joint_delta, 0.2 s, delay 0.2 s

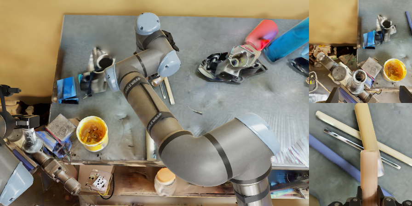R joints -61 -127 -74 -69 90 76, 697 -18 102, 0 0 -100, -74 -67 0, 24. L joints -44 -54 -110 -85 70 41, 377 317 421, 48 2 -88, 2 -100 -1, 88. Camera -7 -52 1349, 43 1 -90, 2 -100 0

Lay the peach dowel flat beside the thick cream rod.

R602677219604500257476
